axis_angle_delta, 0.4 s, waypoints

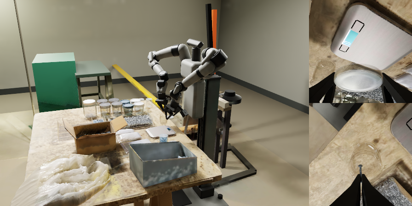R 221 -13 105, -13 3 -99, 71 70 -7, 2. L 244 156 122, 16 -30 -94, 87 49 -1, 55. Camera 917 1698 831, -32 -88 -34, -94 34 0

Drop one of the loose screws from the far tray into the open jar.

right position: 0.5 0.1 0.0; rotation: 0.21 -0.96 0.19 1.1; gripper: 0.0
left gripper: 4.5
